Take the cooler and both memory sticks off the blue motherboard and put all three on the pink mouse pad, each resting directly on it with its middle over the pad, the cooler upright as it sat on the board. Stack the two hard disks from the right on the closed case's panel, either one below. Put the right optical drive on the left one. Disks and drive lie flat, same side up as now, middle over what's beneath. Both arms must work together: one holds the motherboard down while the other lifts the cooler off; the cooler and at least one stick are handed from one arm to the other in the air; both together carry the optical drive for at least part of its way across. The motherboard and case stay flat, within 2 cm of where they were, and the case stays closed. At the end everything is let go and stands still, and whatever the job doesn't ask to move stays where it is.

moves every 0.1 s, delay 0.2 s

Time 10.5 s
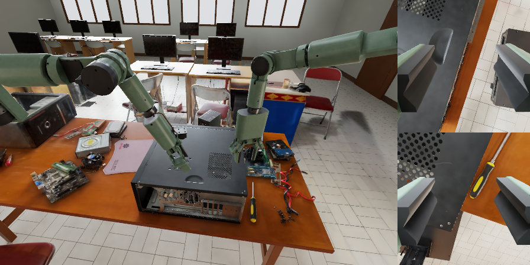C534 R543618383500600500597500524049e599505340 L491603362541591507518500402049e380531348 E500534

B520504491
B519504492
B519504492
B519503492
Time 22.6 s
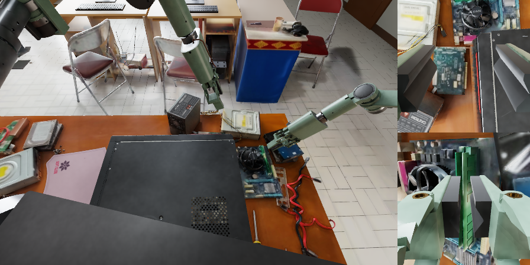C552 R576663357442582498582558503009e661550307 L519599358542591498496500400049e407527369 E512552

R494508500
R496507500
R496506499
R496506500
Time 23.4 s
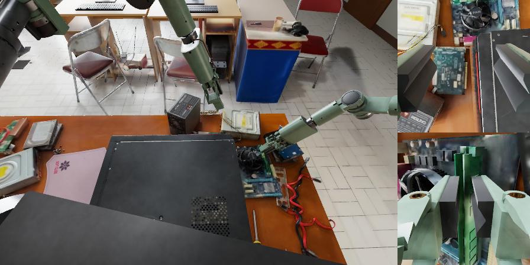C552 R571668357442581498581558503011e658554309 L519599358542591498496500400049e407527369 E512552

hold
R500501500500500500489
R500501500500500500489
R500501500500500499493
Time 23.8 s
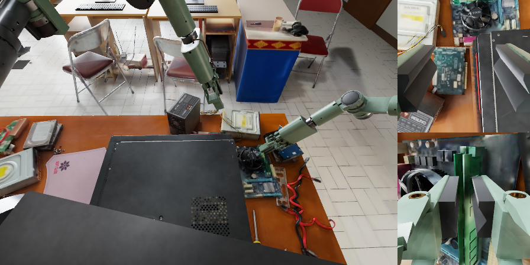C552 R570668357441581498581559503007e658554309 L519599358542591498496500400049e407527369 E512552

R500501500500501499494
R500500499500501491494
R502500500501500484494
R501499501502499481494
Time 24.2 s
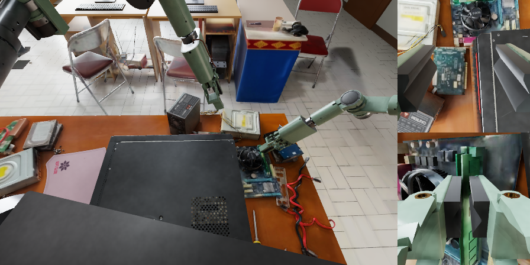C552 R570667357446584499584554501006e654550312 L519599358542591498496500400049e407527369 E512552

R501499500501499480495
R501499500501498480495
R500498500501499480496
R500497501501499480496
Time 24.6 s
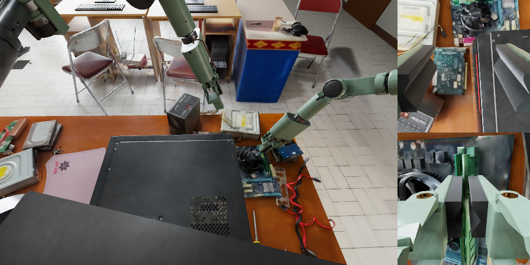C552 R570667357472596499596528502004e636535320 L519599358542591498496500400049e407527369 E512552

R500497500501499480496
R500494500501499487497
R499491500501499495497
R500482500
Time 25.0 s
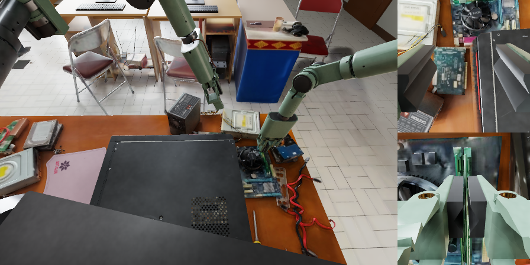C552 R570666357498600500600502503003e615525324 L519599358542591498496500400049e407527369 E512552

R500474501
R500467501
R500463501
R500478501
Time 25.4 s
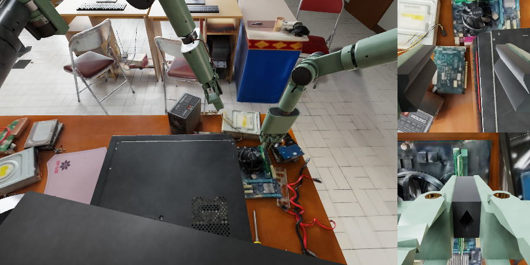C552 R571656357500600500600500503000e613519322 L519599358542591498496500400049e407527369 E512552

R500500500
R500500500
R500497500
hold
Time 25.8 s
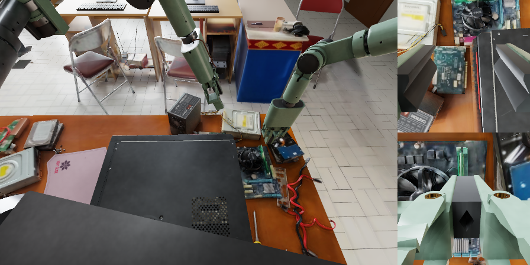C552 R571651356499600500600501503000e614514321 L519599358542591498496500400049e407527369 E512552

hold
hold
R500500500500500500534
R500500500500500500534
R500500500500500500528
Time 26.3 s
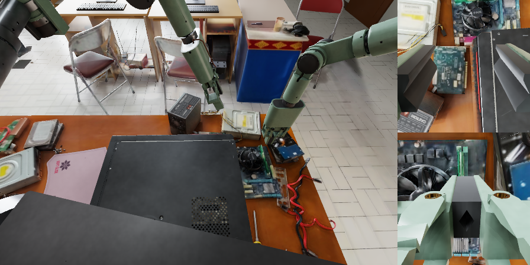C552 R571651356500600500600500503005e614514321 L519599358542591498496500400049e407527369 E512552

R500500500500500500509
hold
hold
hold
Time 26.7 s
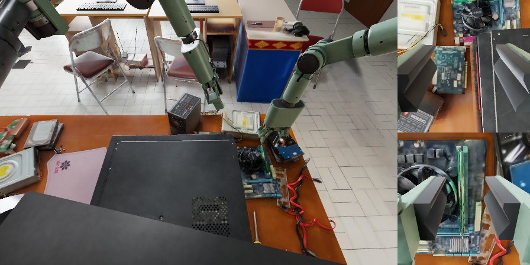C552 R571651356500600500600500503033e614514321 L519599358542591498496500400049e407527369 E512552

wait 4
R499508501500500500478
R498516503500500500478
R498520502500500500486
R498520502
R499519502
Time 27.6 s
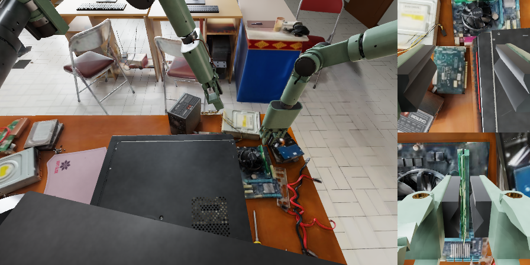C552 R570655357499600500600501503007e613518322 L519599358542591498496500400049e407527369 E512552

R498518502
R499515501
R500513500
R500510500
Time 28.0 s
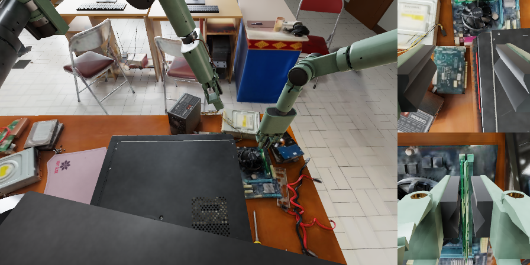C552 R570663358499600500600501502009e612523324 L519599358542591498496500400049e407527369 E512552

R500507499
R501503500499499500490
R501501500499499500490
hold
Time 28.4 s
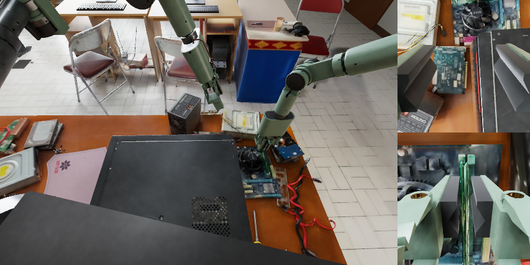C552 R570666359500600500600500504004e611526324 L519599358542591498496500400049e407527369 E512552

hold
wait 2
R499493500
R500485500
R500475500 L500499500
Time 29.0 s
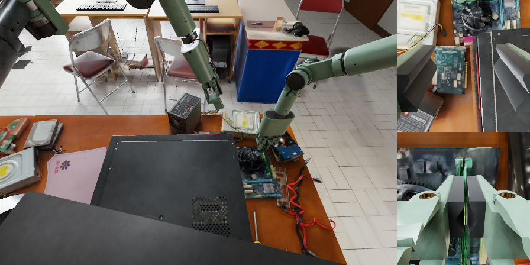C552 R570665358500600499600500503003e612525324 L519599358542591498496500400049e407527369 E512552

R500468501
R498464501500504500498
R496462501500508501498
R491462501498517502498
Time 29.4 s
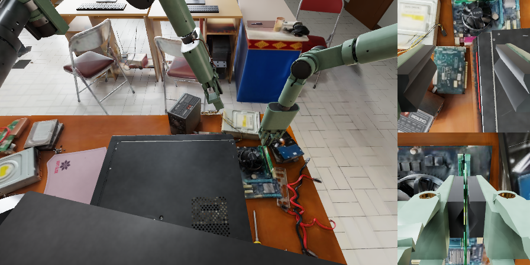C552 R570653358500600499600500501003e613517322 L519599358542591498496500400049e407527369 E512552

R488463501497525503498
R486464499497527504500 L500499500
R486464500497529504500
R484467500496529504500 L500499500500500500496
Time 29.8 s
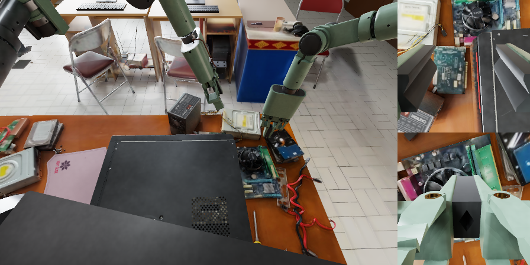C552 R565637358494600496594504467000e614508318 L519599358542591498496500400049e407527369 E512552

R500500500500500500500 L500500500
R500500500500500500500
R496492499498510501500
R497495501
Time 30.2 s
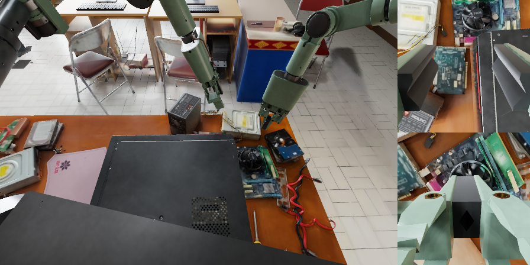C552 R563631357492599494585504448000e614504316 L519599358542591498496500400046e407527369 E512552

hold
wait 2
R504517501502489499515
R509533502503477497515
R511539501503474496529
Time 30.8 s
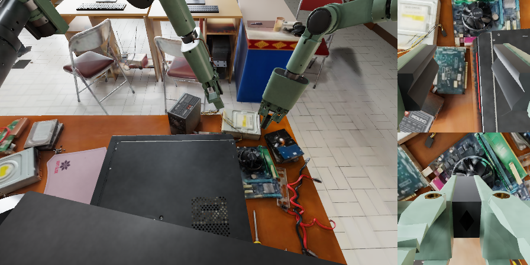C552 R562631359491599495588506452000e614505317 L519599358542591498496500400046e407527369 E512552

R510539500503475497519
R510538501504475497527
R510539501504475497518
R506522500502486498512
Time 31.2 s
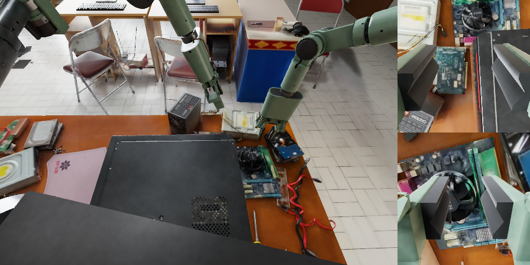C552 R567648359497600499600502490033e613513321 L519599358542591498496500400046e407527369 E512552

R502506499
hold
hold
hold
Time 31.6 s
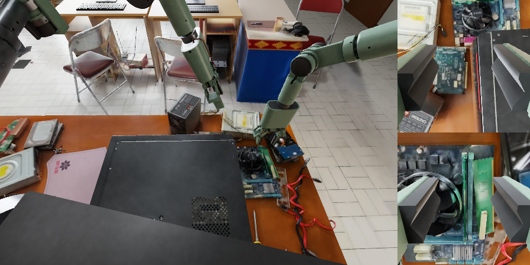C552 R569654358500600500600500503044e612518322 L519599358542591498496500400046e407527369 E512552

R500506501500500500470
R499513501500500500470
R499515500500500500479
R500515500
R500515501
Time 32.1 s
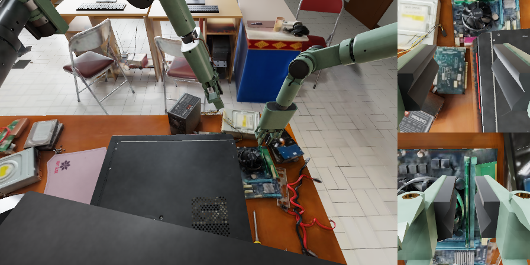C552 R568658359499600500600501503009e612521323 L519599358542591498496500400046e407527369 E512552

R500515500
R500515499
R500515499
R500514500
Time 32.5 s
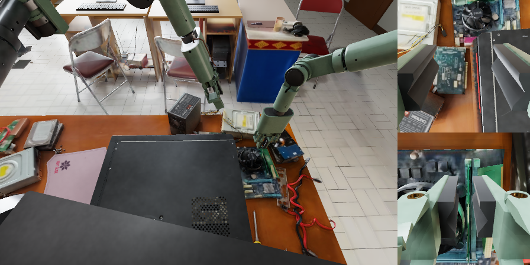C552 R568664359499600500600501503012e611526324 L519599358542591498496500400046e407527369 E512552

R500513500
R499508499
R499503499
R500501500500500500488
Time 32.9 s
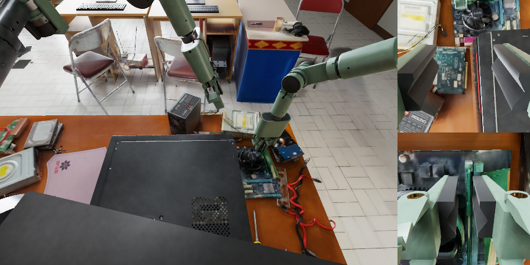C552 R568669359499600500600501503012e610529325 L519599358542591498496500400046e407527369 E512552

R500500500499500500488
R499500500499500500494
hold
hold
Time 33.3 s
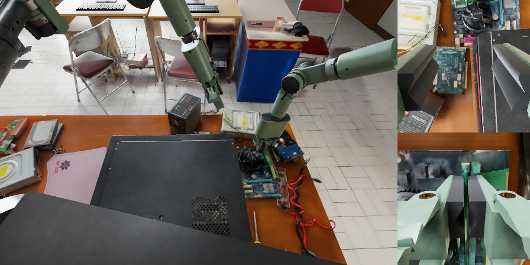C552 R569669359500600500600500504003e610530325 L519599358542591498496500400046e407527369 E512552

hold
R500496500
R500491500
R499489500
R500489501
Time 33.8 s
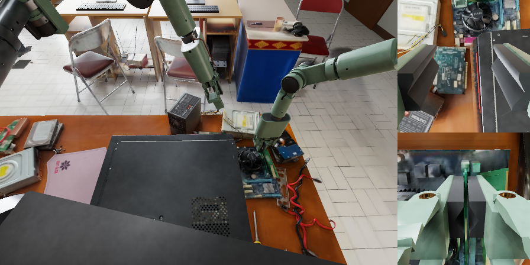C552 R569669359500600499600500503003e610529325 L519599358542591498496500400046e407527369 E512552

R500494501
hold
hold
hold
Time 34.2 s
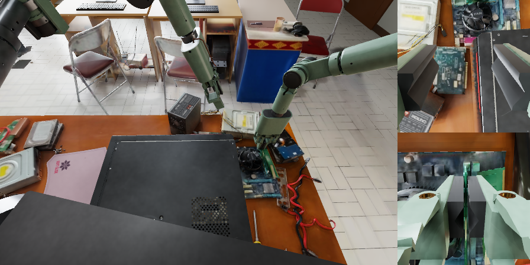C552 R568665360500600500600500503003e610526324 L519599358542591498496500400046e407527369 E512552

R500484500 L500500500500500500495
R500467500 L500500500500500500495
R499462501500503500497
R497462501500506501497 L500499500
R492461500499516502497
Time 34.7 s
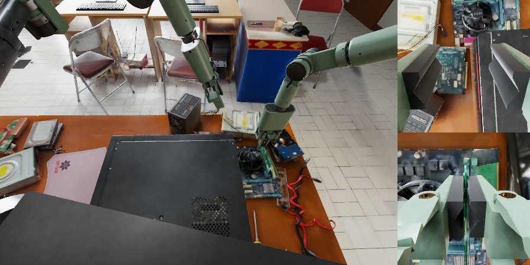C552 R568657359500600499600500502003e611521323 L519599358542591498496500400041e407527369 E512552

R489461500497525503497
R487461500497527504497
R487461500497528504497
R485464500496528504497
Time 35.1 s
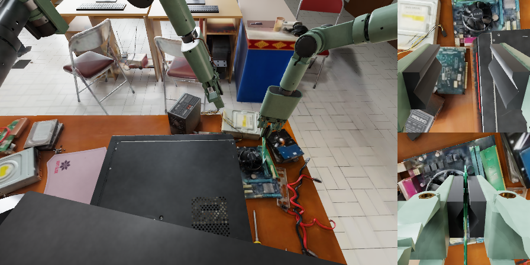C552 R564640359496600497596503473003e613510319 L519598358542591498496500400041e407527369 E512552

R483467500496529504497
R479474499497529504497
R475480499497528504497 L500500499
R473482499496528503497e498496498
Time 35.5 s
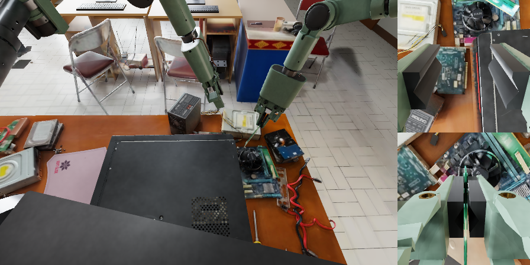C552 R556624359486599495570506429003e612502316 L519598358542591498496500400041e407527369 E512552

R473482499496529503497e500498499 L500499500
R474483499497528504497
R474483499497528504497
R473482499497529504497
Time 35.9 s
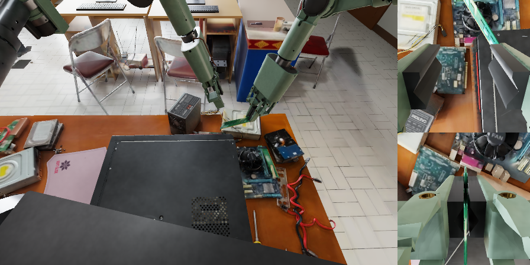C552 R544616358479598497531504405003e610498314 L519598358542591498496500400041e407526369 E512552

R473482499497528504497e498493496
R485490499498515502497e503501500
R496497500
hold
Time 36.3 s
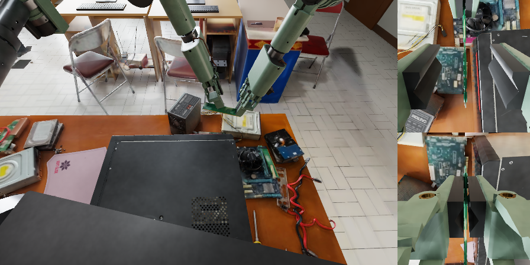C552 R533609358474596501495500400003e608495312 L519598358542591498496500400041e407526369 E512552

hold
hold
L502510500500500500487
L505519500500500500487
L506521499500500500484
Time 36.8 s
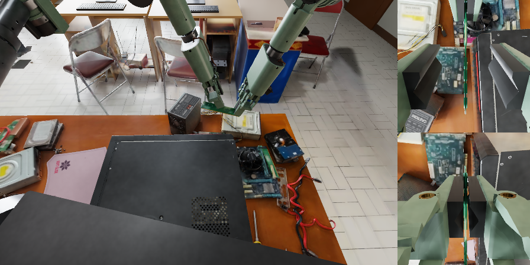C552 R533609357474597501495500400003e609495312 L520599358542591498496500400037e408527369 E512552

L507518499500500500495
L505513500500500500494
L503508499
L502504500500500500479
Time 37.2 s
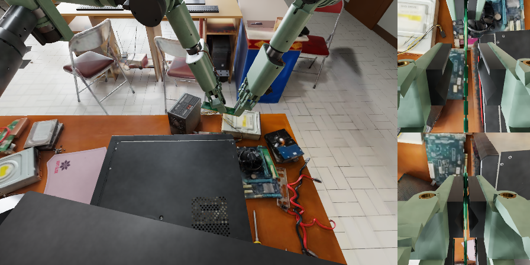C552 R533609357474597501495500400003e609495312 L522606358542591498496500400022e409530369 E512552

L501501500500500500480
L500500500500500500491
hold
hold
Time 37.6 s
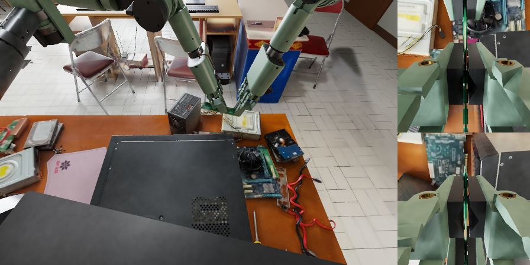C552 R534609357474597501496500400003e609495312 L522607358542591498496500400003e410531369 E512552

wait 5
R500501499500500500524
R500500500500500500524
R500500500500500500520
R500500500500500500505
hold
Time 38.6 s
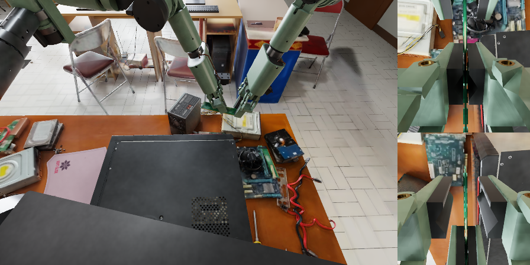C552 R534610357474597501495500400025e609495312 L522607358542591498496500400003e410531369 E512552

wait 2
R507499500 L496499500
R515497499 L492498500
R522498499501496500500 L479499507499500499497
R527499500502493500500e532506499 L468501514
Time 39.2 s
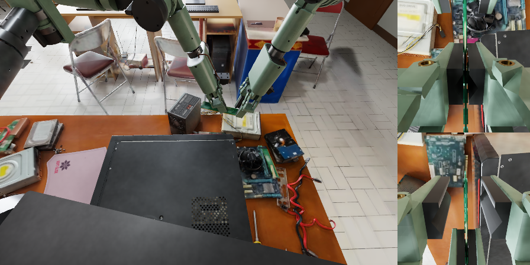C552 R537609357474597501495500400025e612495311 L521607358542591498496500400003e406532369 E512552

R525504499503488500500e532511502 L454507524498498498497
R521510499505482501500 L445510532497498497497
R520511499505481501505 L440510531497497497497
R520511498504481500505 L437509527497497497497
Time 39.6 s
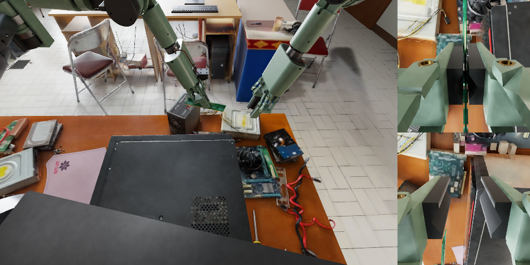C552 R547611356474597501515505401025e623497311 L503609367544590496496498400003e388536368 E512552

R520511498504481500507 L434507522497497497497
R520511498505481501505 L433505517497497497497
R520511498505482501505 L431503510497497497497
R520511499504482500500 L431502504497497497497
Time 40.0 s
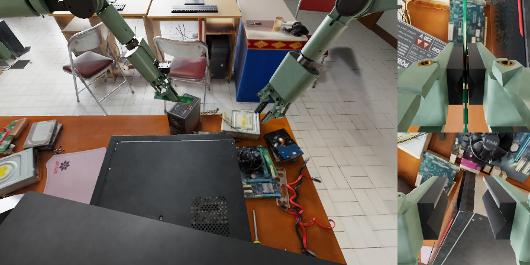C552 R556616356473596500545512411031e632502311 L475612378549587494499494400003e360540359 E512552

R519511499504481500505 L431502499497497497497
R519512498505481500500 L430501495497497497497
R520512498505481500506 L431501487497497497497
R520511498504481500500 L432500482497497497497
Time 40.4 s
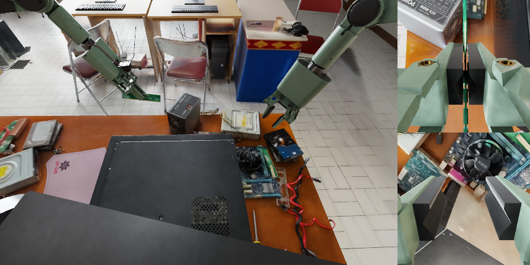C552 R563620355473596499566518427034e639506311 L450612378553584493501491400003e339541344 E512552

R519514496504481501505 L435500476497497497497
R517518495505482501500 L436501472497497497497
R514527491505483500500 L439501466496497497497
R511534487504482500500 L441500462496497497497
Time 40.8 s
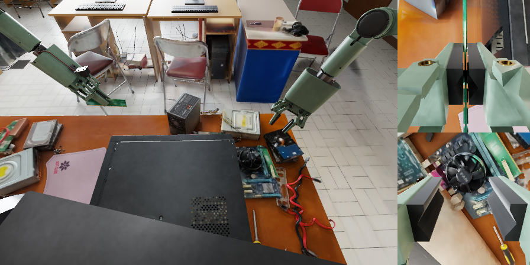C552 R572626353473596498585523452038e646512310 L421612370558581491503487401003e321535321 E512552

R510537485504482500500 L448509460497497497497
R510538485504483500500 L454517460497497497497
R509538485504482500500 L460529460497497498497
R509538485504482500500 L467538461497497498497
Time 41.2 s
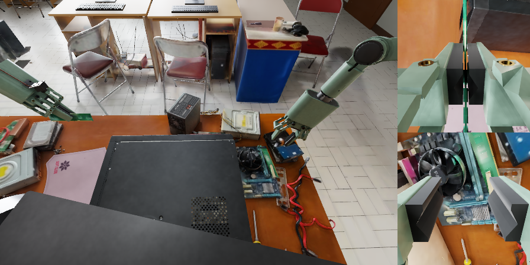C552 R576642347473596497595526483039e651521310 L395616351562577489504483402003e313523297 E512552

R509539484504483500500 L468541460497497498497
R510539484504483500500 L469540461498497498497
R506522490502490500500 L483522478
R502505498 L496504495
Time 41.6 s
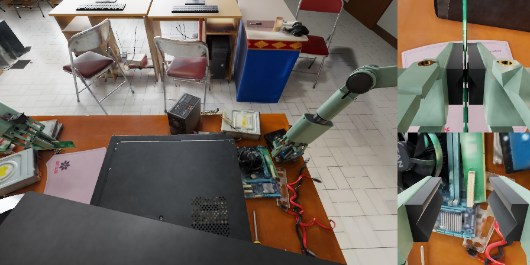C552 R580658341474597497596526512039e653529311 L381633334565575489506480402003e313518289 E512552

hold
hold
hold
hold
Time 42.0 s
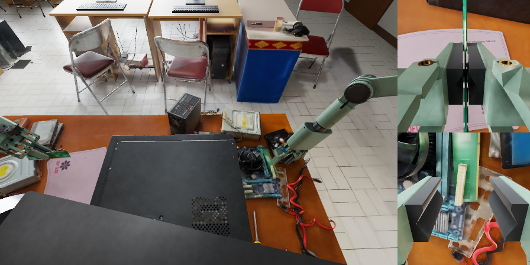C552 R581660339475597496596526514039e654532311 L380634332566575489507479403003e313519291 E512552

R499506497 L500524502
R498511495 L500549503
R497512494 L502555502
R497512494 L502555502
R498512494 L501550502
R498513494 L502543502e507526534
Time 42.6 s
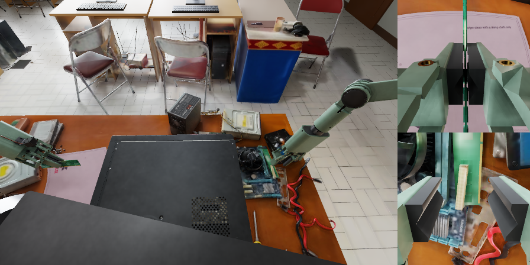C552 R580665338474597497596526513039e653534312 L380656333566575489507479402003e314527302 E512552

R498513494500499499500 L502528501e504520520
R498512494 L502516502
R498509496 L502509504
R498507497 L502505503
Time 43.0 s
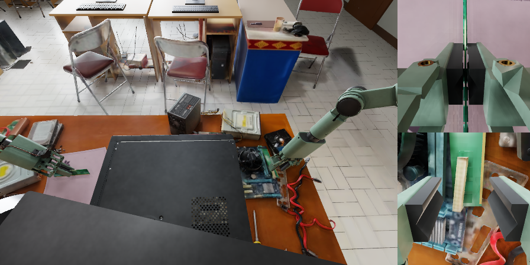C552 R579670336475597497596525514039e651536313 L380670333566574489508478403003e316535313 E512552

R499504498 L500503501
hold
L500500500500501500519
L500500500500501500519
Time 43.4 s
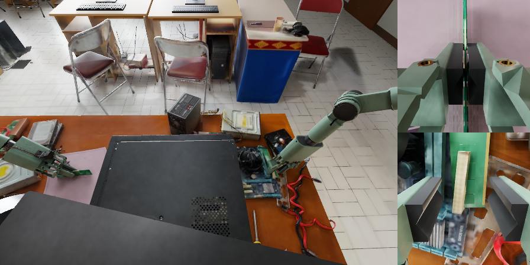C552 R578672335475597496596525514039e651537314 L381671334566574489508479403004e316537315 E512552

L500500500500500500517
L500500500500500500505
hold
hold
